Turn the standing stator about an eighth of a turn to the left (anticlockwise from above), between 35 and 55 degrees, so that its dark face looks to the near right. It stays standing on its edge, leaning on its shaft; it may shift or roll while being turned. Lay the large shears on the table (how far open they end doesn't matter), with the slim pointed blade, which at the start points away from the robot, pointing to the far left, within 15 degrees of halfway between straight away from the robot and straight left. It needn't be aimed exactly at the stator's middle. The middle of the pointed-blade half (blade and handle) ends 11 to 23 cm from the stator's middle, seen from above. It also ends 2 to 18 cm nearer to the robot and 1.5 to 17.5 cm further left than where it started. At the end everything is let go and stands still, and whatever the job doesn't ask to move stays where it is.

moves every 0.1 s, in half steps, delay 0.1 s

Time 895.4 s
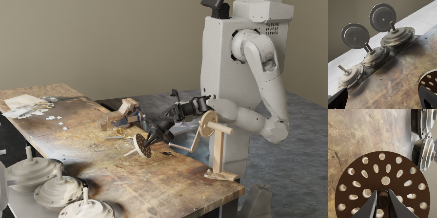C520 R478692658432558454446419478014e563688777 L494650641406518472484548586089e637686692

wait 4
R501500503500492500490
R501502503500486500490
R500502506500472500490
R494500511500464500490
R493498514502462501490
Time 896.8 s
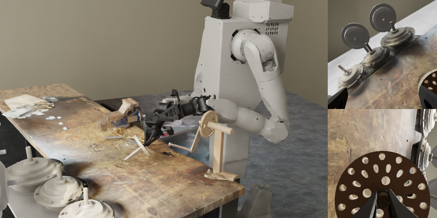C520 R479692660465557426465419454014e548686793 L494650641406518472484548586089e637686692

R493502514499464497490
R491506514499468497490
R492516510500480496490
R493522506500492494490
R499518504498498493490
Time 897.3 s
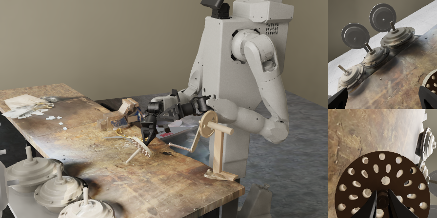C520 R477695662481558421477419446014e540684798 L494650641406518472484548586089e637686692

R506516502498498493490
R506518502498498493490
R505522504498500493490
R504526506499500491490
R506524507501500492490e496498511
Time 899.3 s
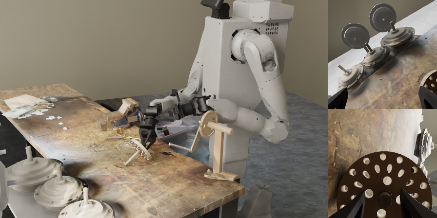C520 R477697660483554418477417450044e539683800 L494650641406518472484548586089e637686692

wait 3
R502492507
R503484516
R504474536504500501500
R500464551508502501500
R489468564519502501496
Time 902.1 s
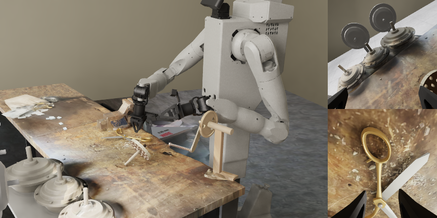C520 R463698717488599501470497405041e502656820 L494650641406518472484548586089e637686692

R483496511506502502500e471466509
R489500513508502501500e466460511
R483492511
R480486501
R490492498e489486502
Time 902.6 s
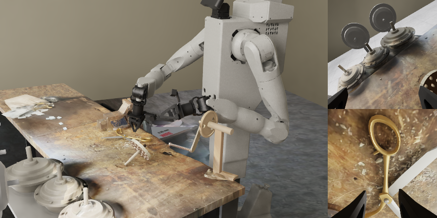C520 R462699719488599505469501405041e498652821 L494650641406518472484548586089e637686692

R496496499e490488503
R492492499
R494496498
hold
hold
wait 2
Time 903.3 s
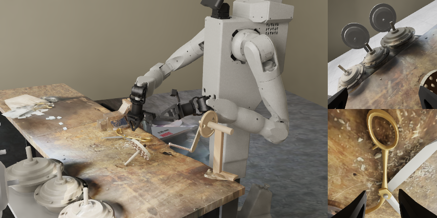C520 R461698719487599505469501405041e497651821 L494650641406518472484548586089e637686692

hold
hold
hold
R501512498500500500482
R503526497500500500482
R505546498500502500491
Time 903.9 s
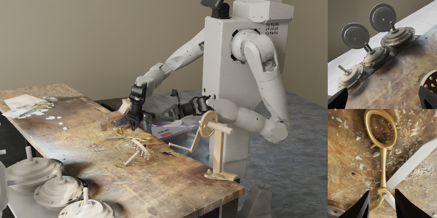C520 R459699719486599505468500405022e497651821 L494650641406518472484548586089e637686692

R507558498e496494500
R511556498e489488500
R508540503
R493516502
R490508498
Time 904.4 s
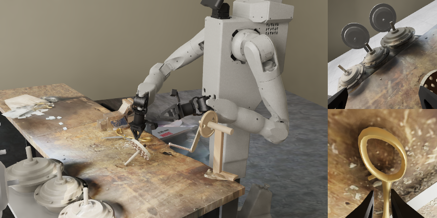C520 R462711719487599505468501405022e497651821 L494650641406518472484548586089e637686692

R500508500500502500478
R502504501500502500478e491490501
R504502501501500498492e491490501
R499498502503500499493
R501500503500500500493
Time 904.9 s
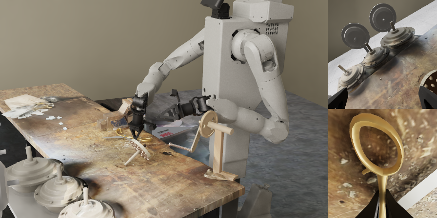C520 R461712718487599504467500406008e496649821 L494650641406518472484548586089e637686692

R501500503500500500493
R502494501
R499486502
R499472502
R499458502e478470507
R494456500e475464506
R480454497
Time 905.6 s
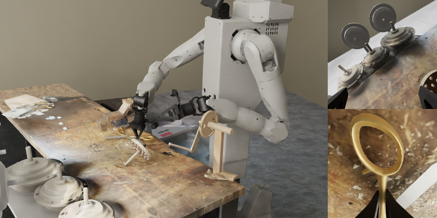C520 R464708719490599506467502406008e494647822 L494650641406518472484548586089e637686692

R478466496498500506493
R491484497
R497492497
R498492495
R498490495
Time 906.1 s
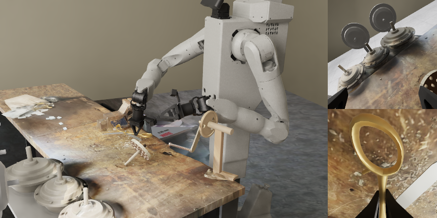C520 R462706719489599506467502406008e492645822 L494650641406518472484548586089e637686692

R497490497
R495492496
R495494496
R494494498
R496496499
hold
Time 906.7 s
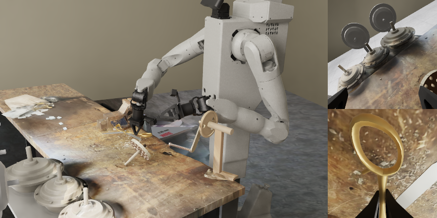C520 R462705719488599505467501406008e492645822 L494650641406518472484548586089e637686692

hold
hold
R503500499500494500493
R504500500500488500493
R510502497500478500493
R512502496500468500493e486476510
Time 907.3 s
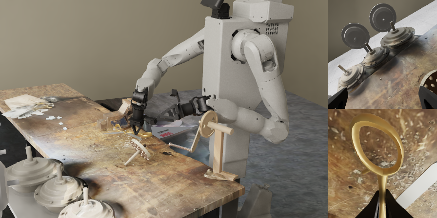C520 R463705718487599504479501402008e491643823 L494650641406518472484548586089e637686692

R516502497500464500493e483470511
R510494497499464502493
R505492498499464504493
R510498497499462502493
R517504500501462498493
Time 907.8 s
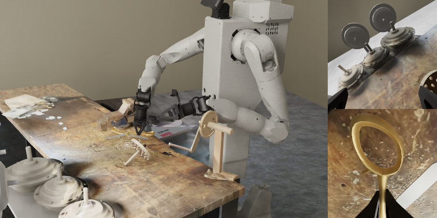C520 R467705717486599499509501400008e489639825 L494650641406518472484548586089e637686692

R516504497501462498493
R514500497500462500493
R512500496499462502493
R514500497499464502493
R515502499500464500493
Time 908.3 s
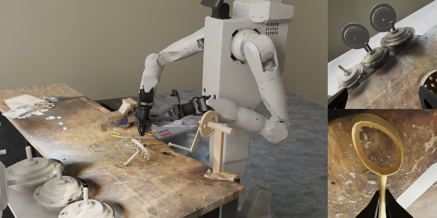C520 R471706716487599495543501410008e489637826 L494650641406518472484548586089e637686692

R516502497500462500493
R514500497500462500493
R511506498500470500493
R510512497500476500493
R506518502502486501493e489482496
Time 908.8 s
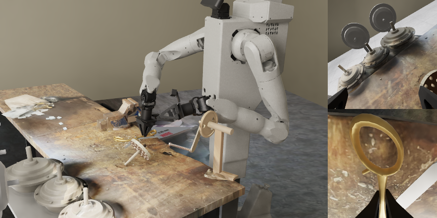C520 R474707715489599491568501427008e488635827 L494650641406518472484548586089e637686692

R506518502e487480495
R494510498
R489506494
R494508498
R503512497
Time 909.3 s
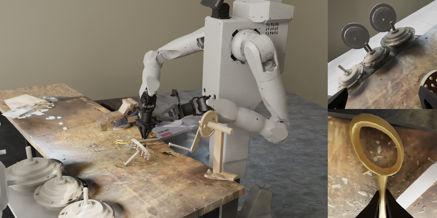C520 R473711717489599492570502428008e486633827 L494650641406518472484548586089e637686692

R508516496
R507514498e497496497
R508510501e496494499
R506504500
R506506500
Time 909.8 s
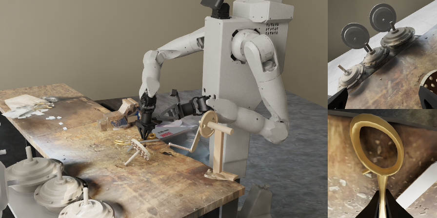C520 R473712716489599492570502428008e486632826 L494650641406518472484548586089e637686692

R506506500
R506506500
R504504500
R504504500
R504504500
R504504501
R504502501499498497515
R502502501499500497515
R501502503500500500513
R499500504
R497500503
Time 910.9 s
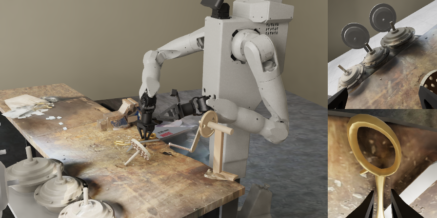C520 R474712715490599490570500428021e486632826 L494650641406518472484548586089e637686692

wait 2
R500488500
R500476500
R501452498500500500529
R494428500500500500529
R490406498499500502516
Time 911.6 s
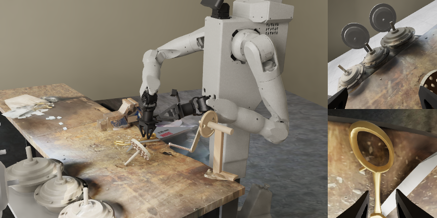C520 R476705715491599491570500428047e485629827 L494650641406518472484548586089e637686692

R489400500
R494420500
R494442500
R496470500
R499492504e495484502
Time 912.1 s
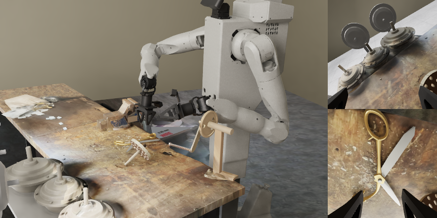C520 R474686714489599490570500428049e482622828 L494650641406518472484548586089e637686692

Re497488503
hold
R496496499
R496496499
hold
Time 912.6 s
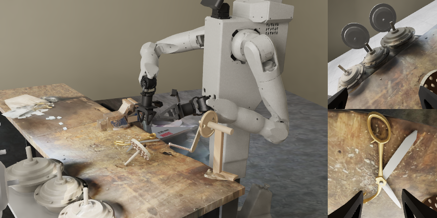C520 R474688715490599491570501429049e481621828 L494650641406518472484548586089e637686692

hold
hold
hold
hold
hold
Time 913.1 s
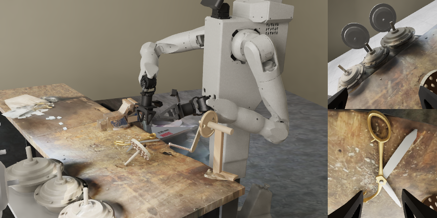C520 R474687715490599491570501429049e481620828 L494650641406518472484548586089e637686692

hold
hold
hold
hold
hold
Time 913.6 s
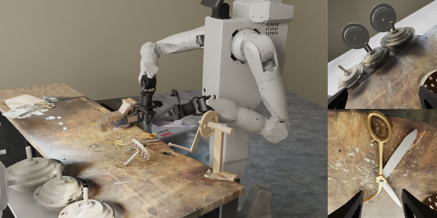C520 R474687715490599491570501429049e481620828 L494650641406518472484548586089e637686692

hold
hold
hold
hold
hold
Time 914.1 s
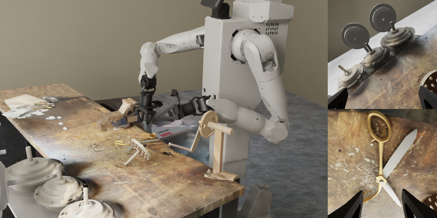C520 R474687715490599491570501429049e481620828 L494650641406518472484548586089e637686692

done
